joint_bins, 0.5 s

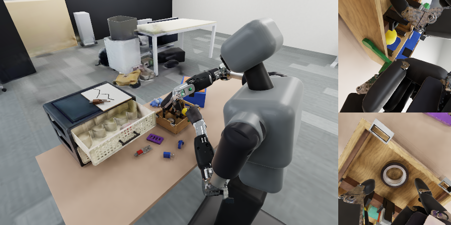R joints -94 -35 83 -74 -1 31 38, 422 -31 61, 0 0 -100, 83 56 0, 62, tips 23 2 163, 10 77 151, -2 34 79, -16 33 80, -26 24 71. L joints -26 -6 -40 -97 -70 14 3, 318 -115 101, 60 -72 -35, 50 -1 87, 0, tips -24 39 155, -10 47 144, 2 34 81, 17 33 81, 27 23 72. Camera -56 613 679, 49 -64 -59, -80 -61 0

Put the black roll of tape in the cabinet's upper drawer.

128 130 134 131 123 127 121 170 128 128 128 128 128 128 128 128 128 128 128 128 128 128 128 128 128 128 128 128 128 128 0 128 128 128 128 128 128 128 128 128 128 128 128 128 128 128
